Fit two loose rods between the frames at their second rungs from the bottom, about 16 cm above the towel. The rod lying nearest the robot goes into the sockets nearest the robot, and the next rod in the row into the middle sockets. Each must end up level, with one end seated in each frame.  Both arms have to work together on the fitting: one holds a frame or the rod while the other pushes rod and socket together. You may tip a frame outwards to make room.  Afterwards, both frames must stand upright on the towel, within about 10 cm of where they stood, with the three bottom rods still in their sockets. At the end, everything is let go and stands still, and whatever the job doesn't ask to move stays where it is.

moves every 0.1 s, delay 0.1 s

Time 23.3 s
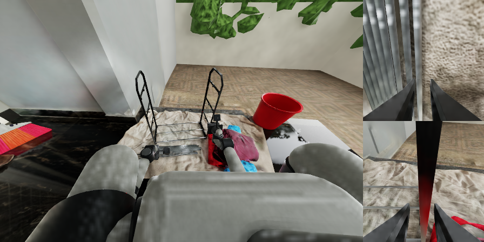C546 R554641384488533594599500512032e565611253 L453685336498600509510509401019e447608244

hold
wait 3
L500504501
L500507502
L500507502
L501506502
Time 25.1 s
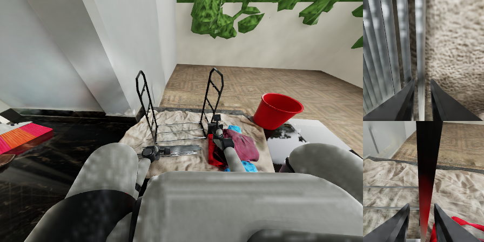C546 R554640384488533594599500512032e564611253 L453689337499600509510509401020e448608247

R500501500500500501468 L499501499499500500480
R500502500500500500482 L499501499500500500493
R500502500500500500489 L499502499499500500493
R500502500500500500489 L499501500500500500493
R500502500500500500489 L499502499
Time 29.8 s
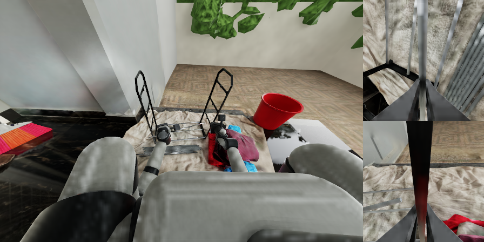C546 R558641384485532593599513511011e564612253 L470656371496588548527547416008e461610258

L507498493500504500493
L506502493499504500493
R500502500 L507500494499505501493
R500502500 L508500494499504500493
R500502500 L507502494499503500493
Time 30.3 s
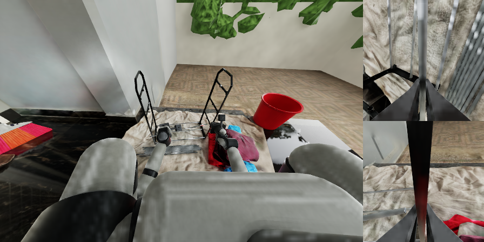C546 R558641384485532593598513511011e564612253 L474653369499587549521548415008e460610256

R500502500 L506502495
R500502500 L506503495499502500493
R501503499 L505502498
R501502500 L506502500
R500502500 L505503500
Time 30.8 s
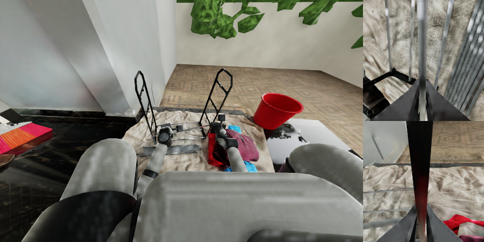C546 R558641384485532593598513511011e564612253 L477654368500587549519548414008e460610255

R500502500 L501503499
R500502500
R501502500
R501502500
R500502499
R500502499
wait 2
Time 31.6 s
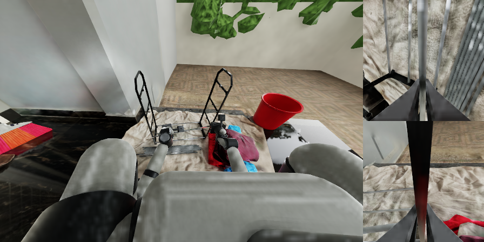C546 R558641384485532593598513511011e564612253 L477654368500588548519547414008e460610255

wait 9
L501500502
L501500505
L503500505
L506500503
L505501502
L503501503
L501501501
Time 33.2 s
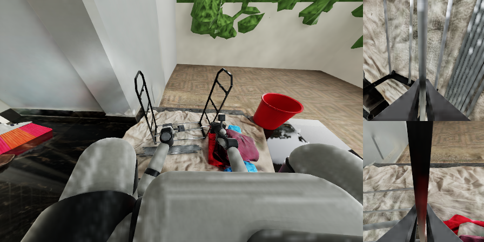C546 R558641384485532593598513511011e564612253 L478654369500588548519547414008e461610256

L502503498
L502504497
L502504497
L502503499
L502502502
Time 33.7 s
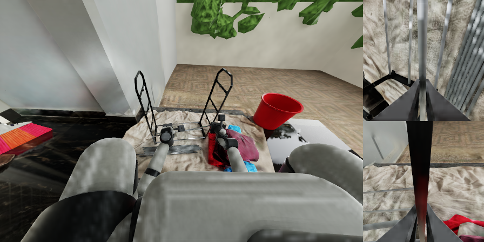C546 R558641384485532593598513511011e564612253 L478654368500588548519547414008e461610256

L502501504
L501502504
L501503501
L502505497
L502505496
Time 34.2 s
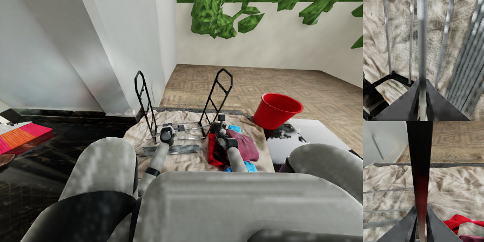C546 R558641384485532593598513511011e564612253 L478654369500588548519547414008e461610257

L502505496
L502504499
L503503502
L502502504
L501503504
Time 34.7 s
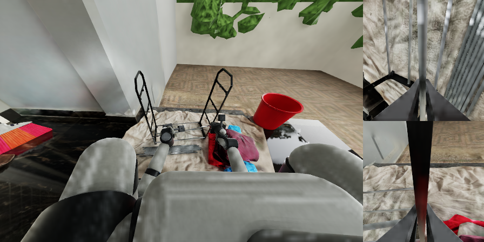C546 R558641384485532593598513511011e564612253 L478655369500588548519547414008e461610256

L500503502
L500505498
L501505496
L502505496
L503504499
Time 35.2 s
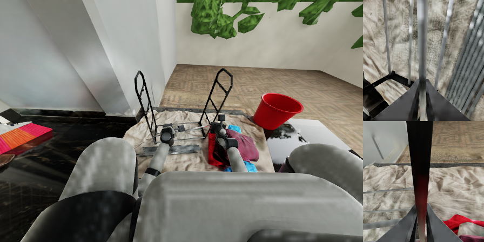C546 R558641384485532593598513511011e564612253 L478655369500588548520547414008e461610257

L502503503
L502502503
L501503501
L501503500
L501503500
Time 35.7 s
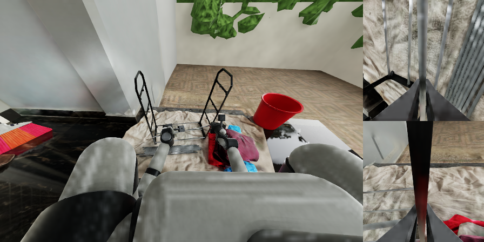C546 R558641384485532593598513511011e564612253 L478656369500588548519547414008e461610257

L501502500
L501502500
L501502500
L501502501
L501502501
L501502500
L501502500
L501502500
L501502500
L501502500
L501502500
L501502500
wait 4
L500501499
L500502497
L501501500
L501500502
L501501500
L501503497
L501503497
L501502497
L501502499
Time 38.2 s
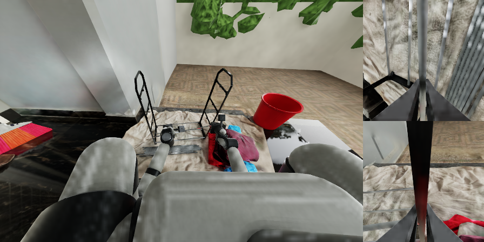C546 R558641384485532593598513511011e564612253 L478656369500588548519547414008e461610257

L502501501
L501500502
L501501502
L501502500
L501503497
L501504496
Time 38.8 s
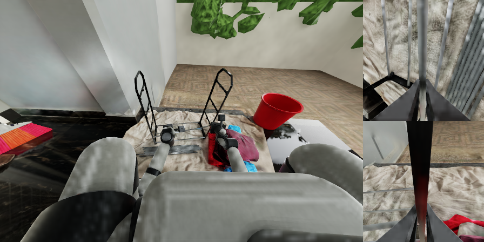C546 R558641384485532593598513511011e564612253 L478656369500588548519547414008e461610257

L501503496
L502502499
L502501501
L502501502
hold
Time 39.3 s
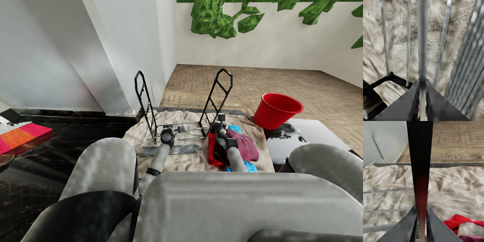C546 R558641384485532593598513511011e564612253 L479657369500588548519547414008e462610257

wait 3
L502498501500501501493
L502497502
L502492501500500502493
L501489499499500504493
L501486499499500504493
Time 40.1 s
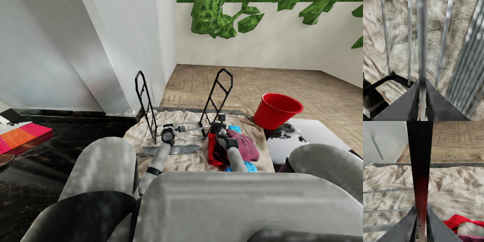C546 R558641384485532593599513511011e564612253 L479655369497588547518547414008e461610258

L501486500499500504493
L502489500500500504493
L503490501500501503493
L503493500
L504493500500500501493
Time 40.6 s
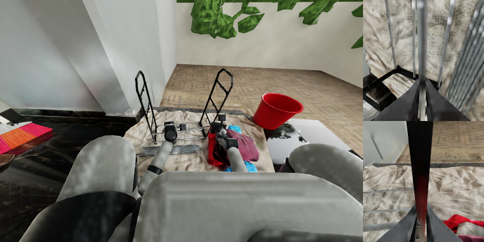C546 R559641384485532593599513511011e564612253 L479650370491588547514548413008e461609259

L504496500
L503498500
L503499500
L503499500
L503499500
L503499500
L503499500
L503499500
L503499500
R498501500500499499490 L500504498
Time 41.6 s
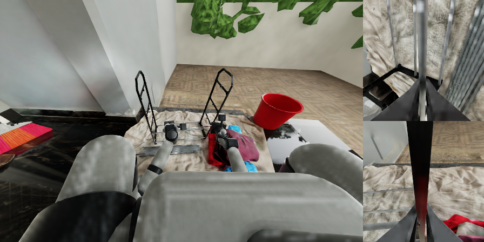C546 R559641384485532593599513511011e564612253 L479649369490588547515548413008e461609259

R498501500 L497509496500500498493
R497500500 L496510496
R497501500 L495510496500499498493
R498501500 L494510497
R498500500500499500490 L493510497501499498493
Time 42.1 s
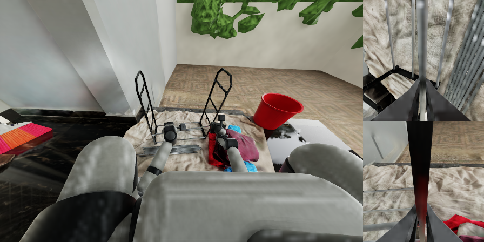C546 R558641384485532593599512512011e564612253 L478651368493588547517547414008e460609258

L493509498
R499501501 L495509498
R500502501 L494509499
R500502501 L494509499
L494508498
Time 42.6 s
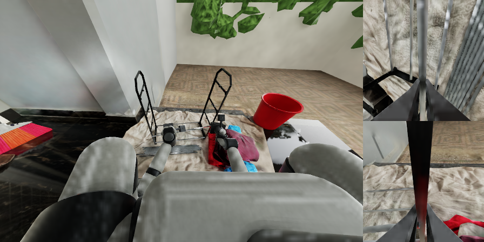C546 R557641384485533593599512512011e564612253 L478653368494588548518548414008e461610257

R500502500 L494506499
R501502500 L494504500
R502502500 L494504500
R502502500 L494504500
R502502500 L494504500
R503502500 L494504500
R502502501 L494503500
R503502501 L494503500
R503502500 L494502500
R503502500 L494503500
R503502500 L494503500
R503502501 L495502500
R503502500 L494502500
R502502500 L495503500
R502502500 L495503500
R502502500 L494503500
R502502500 L494502500
R502502500 L495502500
R502502500 L495502500
R501502500 L495502500
R501502500 L495502500
R501502500 L495502500
R501502500 L496502500
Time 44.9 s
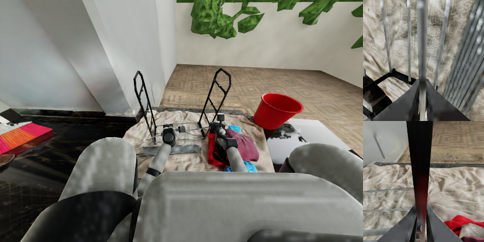C546 R557641384484532593598513513011e564612253 L478655368494588547517548414008e461610257

R501502500 L497502500
L497502500
L498502500
hold
hold
hold
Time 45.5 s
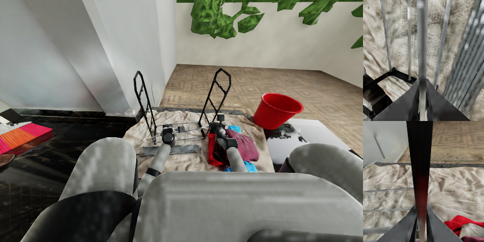C546 R557641384484532593598513513011e564612253 L477655368494588547518548414008e461610257

hold
L499500499
L497500499
L497500501
L498500505
L500500505
L500500504
L501499503
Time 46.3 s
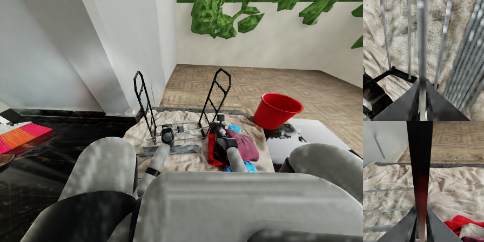C546 R557641384484532593598513513011e564612253 L475655369493588547518548414008e460610257

L502500502
L501500501
L501499501
L501499501
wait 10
L501504499
L501506497500498500493
L504505497
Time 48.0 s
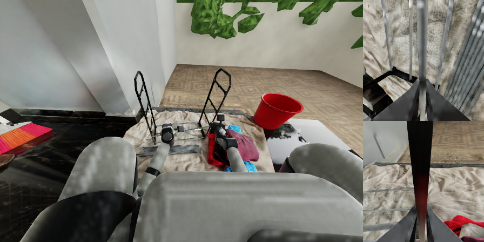C546 R557641384484532593598513513011e564612253 L476655369493588547518548414008e460610258

L506504498
L504504500
L502504501
L500505499
L501505497
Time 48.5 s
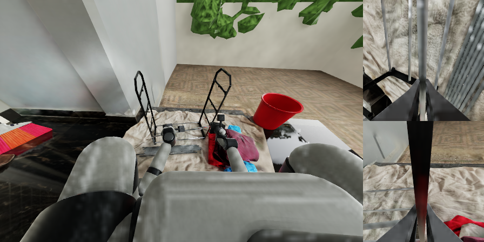C546 R557641384484532593598513513011e564612253 L477655369493588547519547414008e462610258

L501505495
L501506495
L501504498
L502502501
L501502502
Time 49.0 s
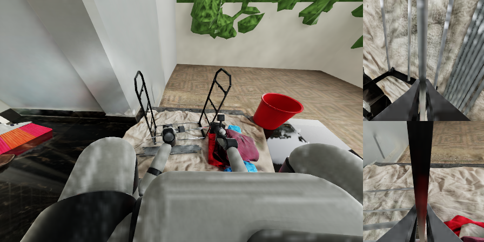C546 R557641384484532593598513513011e564612253 L477656369493588547519548414008e462610257

L501503502
L501504499
L501505496
L501506495
L501506495
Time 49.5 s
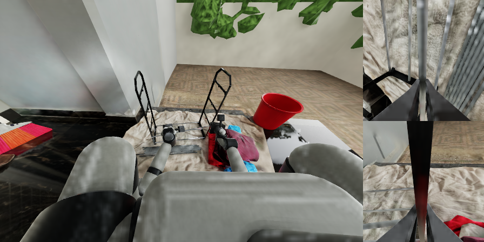C546 R557641384484532593598512513011e564612253 L477656369493588547519548414008e462610258

L502504498
L502502502
L501502503
L501502504
L500503500
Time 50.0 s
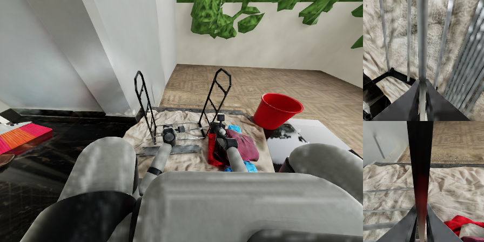C546 R557641384484532593598512513011e564612253 L477657369493588547519547414008e462610258

L501504497
L501505495
L501505496
L501504499
L501503501
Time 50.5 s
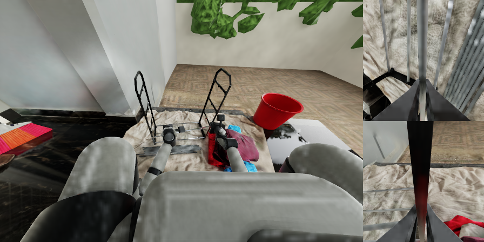C546 R557641384484532593598512513011e564612253 L477657369493588547519548414008e462610258

L501503500
L501503500
L501503500
L501503499
L500503499
L501503499
L500503499
L501503499
L501503499
L500503499
L501503499
L500503499
L501503499
L501503499
L500503499
L501503499
L500503499
L501503499
L501503499
L501503499
L501503499
L501503499
L501503499
L501502499
L500502499
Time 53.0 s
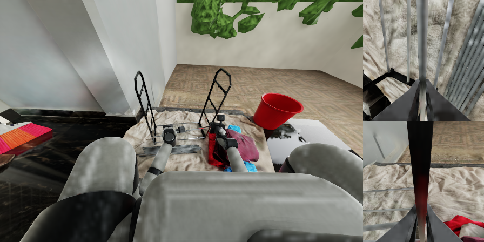C546 R557641384484532593598512513011e564612253 L477657369493588547519548414008e462610258

L502502500
L503501501
L502495500500500502493
L500490499499500504493
L499487499499500505493
L500486500499500505493
L500487500499500504493
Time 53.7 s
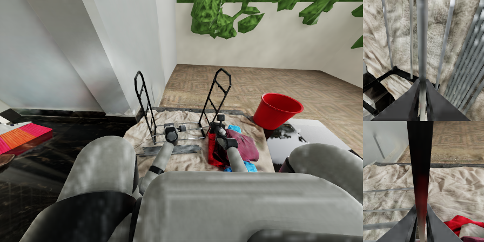C546 R557641384484532593598512513011e564612253 L478653369488588546517548414008e462609259

L500489500499500504493
L501491500500500503493
L502493500500500503493
L501496500
hold
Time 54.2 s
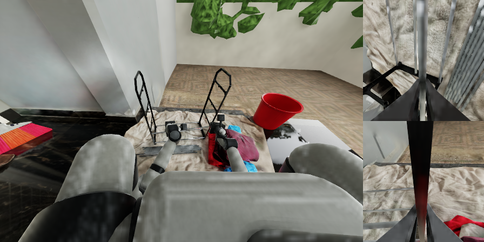C546 R557641384484532593598512513011e564612253 L479649369483587546514548413008e462609261

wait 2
L498501502
L498501504500501500493
L498500506500502501493
L498499507500503501493
R497501500500500498490 L496501503
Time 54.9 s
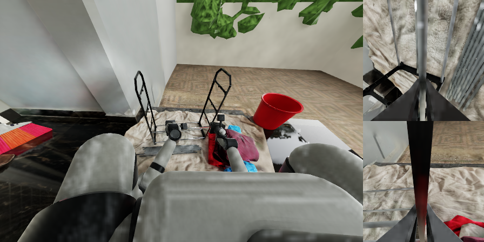C546 R557641384484532593598512513011e564612253 L479648371484587546512548413008e461608262

R495500499501500497490 L494502500
R494500499501500495490 L492503499
R494500499501500495490 L491502499
R493500499501501495490 L491502499
R494500499501501496490 L491502499
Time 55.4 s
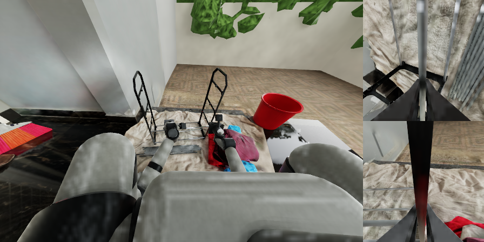C546 R554640384486533593599506513011e564612253 L476648371484587546511548413008e459608262

R494500499501501496490 L492503499
R494500499501501496490 L492503499
R496500499 L494503499
L496502499
L497502499
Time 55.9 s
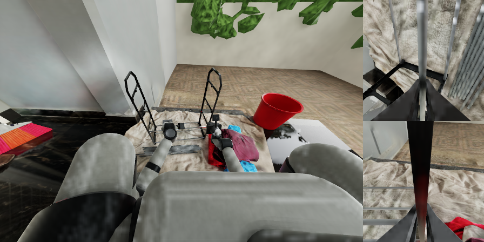C546 R551640384487533594599502513011e563612253 L474648371484587546511548413008e458608262

L497502499
L497502499
L498502499
L499503500
L499502500
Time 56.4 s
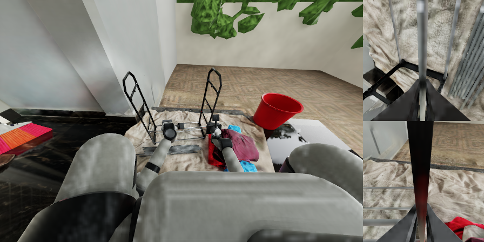C546 R551640383488533594599501512011e563612253 L473648371484587546511548413008e458608261

L499502500
L499502500
L499502500
L499502500
L499503500
L500502500
L500502500
L500502500
L500502500
hold
L500502500
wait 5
R498500500500500499490 L498501499
R495500499 L496500498
R495500499500499499490 L496500498
R496500500 L496501498
R497500500 L497500500
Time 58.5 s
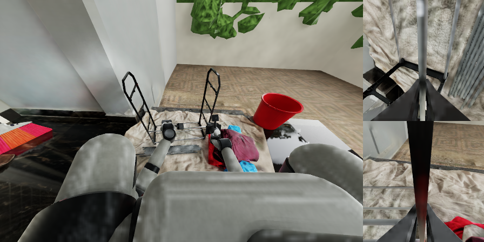C546 R551640383489533594599500512011e563612253 L472648371484587546511548413008e458608261

R497500500 L497500502
R497500500 L498501500
R497500500 L499502498500500499493
R497500500 L499502498
R497500501 L499502498
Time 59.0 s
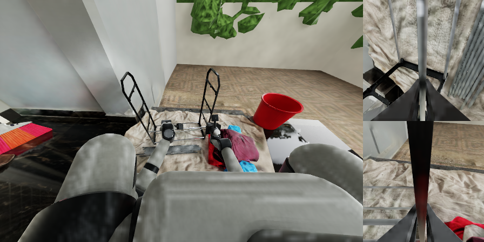C546 R550640383488533594599500512011e563612253 L472648371484587546511548413008e457608261

R498500501 L500501501
R498501501500499499490 L500500503
L500500503
Re495502499 L499501502
Re494502499 L499502500
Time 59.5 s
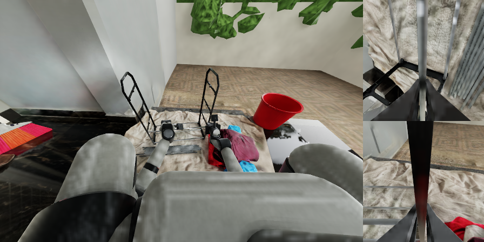C546 R549640383488533594599498513011e563612253 L472648371484587546511548413008e457608261

L499503498500500499493
L499503498
L499503498
L500501501
R501501500 L501500502
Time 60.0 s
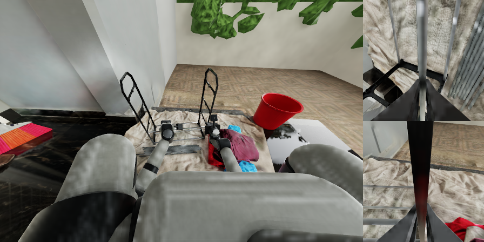C546 R549640383488533594599499514011e562612253 L471649371485587546511548413008e457608261

L501500502
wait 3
R500502500 L500501501
R500503500 L499500501
R500503500 L499501499
L499502498500500499493
L500501500
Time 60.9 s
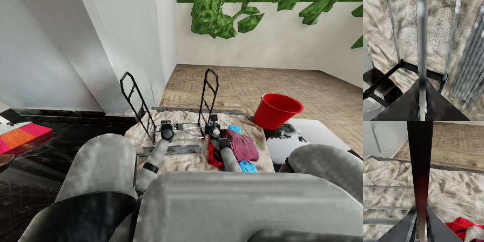C546 R549640383488533594599499514011e562612253 L471649371485588546511548413008e457608261

L500500502
R499502500 L501501501
R499502499 L501503499
R499502499 L501502499
R499502499
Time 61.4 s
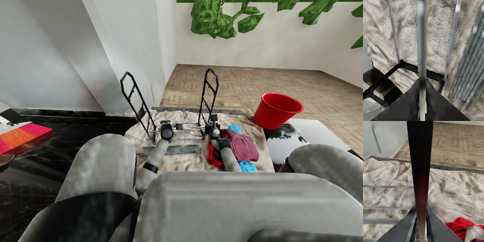C546 R549640383488533594599499513011e561612253 L471649371486587546512548413008e457608261

R499502499
R499502499
R500502500
R500502500
R500502500
R500502500
R500502500
R500502500
R500502500
hold
hold
R500502500
R500502500
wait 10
L499500500
L498498501
L498499501
L498499500
L497499500
L497499500
L498499500
L498499500
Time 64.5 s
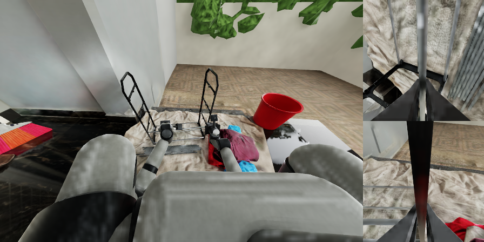C546 R549640383488533594599499513011e561612253 L471649371486587547512548413008e457608260

L499499502
L499500503
L499500503
L499500503
L499500502
L499500502
L499500502
L499500502
L499500502
L499500502
L499500502
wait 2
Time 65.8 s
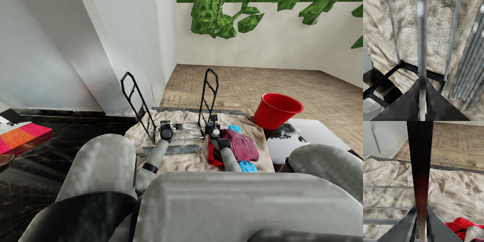C546 R549640383488533594599499513011e561612253 L471649371486587546511548413008e457608260

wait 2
L499501499
L499501497
R499501500 L498501497
L498501497
R498501500 L499501498
R498501500 L499501498
R498501500 L498501499
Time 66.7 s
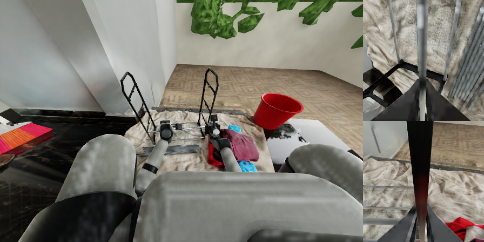C546 R549640383488533594599499513011e561612253 L470649371486587546512548413008e457608260

R498501500 L498501499
R498501500 L498502499
R498501500 L499503498500501499493
L500503498
L501501498
L502501498
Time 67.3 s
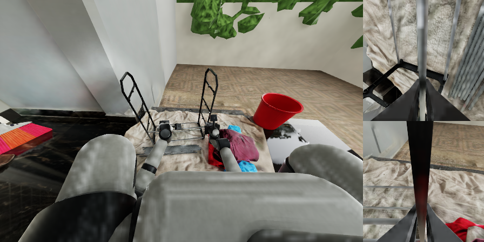C546 R548640383488533594599499513011e561612253 L469649371487588546512548413008e456608260

Re495502499 L502501499
Re495502499 L502501499
L502501499
L502501498
L502501498
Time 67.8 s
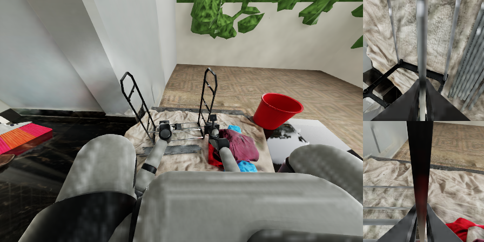C546 R548640383488533594599498513011e560612253 L469649371487588546512548413008e456608260

R501502499 L502501499
R501502499 L502501499
L502502498
L502502498
L502501499
L502501499
L502501499
L502502498
L502502498
L502501499
L502501499
L502501499
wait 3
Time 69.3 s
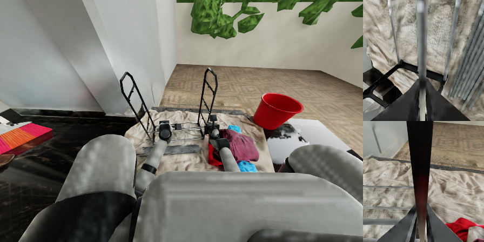C546 R548640383488533594599499514011e560612253 L469649371487588547512548413008e456608260

R500502500 L500502500
R500503500 L499503500
R500503500 L498503500
R500503500 L499503500
R500503500 L499503500
R500503500 L499503500
R500504500 L499503500
R500503500 L499503499
R500503500 L500502499
R500503500 L500502499
R500503500 L499502499
R500503500 L499502499
R500503500 L499502499
R500503500 L499503499
R500503500 L500503499
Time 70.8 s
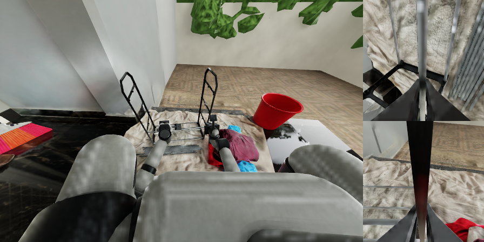C546 R548640383488533594599499514011e560612253 L469649371487587547512548413008e456608260

R500502500 L500502500
R500502500 L500502500
R500502500 L500502499
L500502499
R500502500 L500502499
R500502500 L500502499
L500502500
R500502499 L500502500
L500502500
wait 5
L499502500
L500502500
L499501500
L499500500
L499500500500500500514
L499500500500500500513
L499500500500500500511
hold
hold
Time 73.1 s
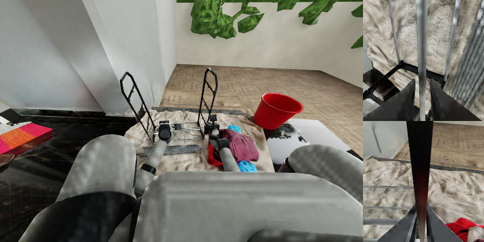C546 R548640383488533594599499514011e560612253 L469650371487587547511548413019e456608259

hold
hold
hold
L501492495
L502483489
L501489476497501498500
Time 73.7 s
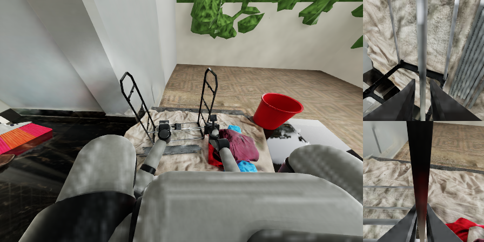C546 R548640383488533594599499514011e560612253 L469645369488587547512548413019e454608257

L499502465493501497500
L496515460490502496500
L493518463490502496500
L494516468492502497500
L493522473492501498500
